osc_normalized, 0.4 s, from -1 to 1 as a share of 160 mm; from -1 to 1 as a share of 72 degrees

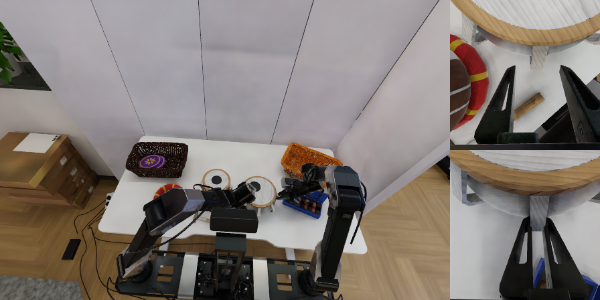R 320 -230 91, 0 70 -71, 100 0 0, 12. L 245 -57 115, 37 -36 -86, -70 -71 0, 44. Camera -130 13 928, 65 2 -76, 6 -100 2

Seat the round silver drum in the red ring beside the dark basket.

[0.000, 0.000, 0.000, 0.000, 0.000, 0.000, 1.00, 0.030, -0.037, -0.099, 0.000, 0.000, 0.000, 1.00]
